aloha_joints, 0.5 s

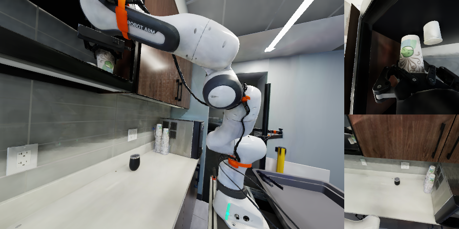R joints -92 -37 93 -58 -13 105 55, 632 251 755, 71 -56 -43, 62 78 0, 80. Camera 106 576 505, 38 -92 -1, -92 -38 8
[-1.598, -0.650, 1.628, -1.017, -0.235, 1.829, 0.959, 0.91]

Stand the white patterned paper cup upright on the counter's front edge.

[-1.232, -0.652, 1.381, -1.225, -0.308, 1.766, 1.018, 0.91]
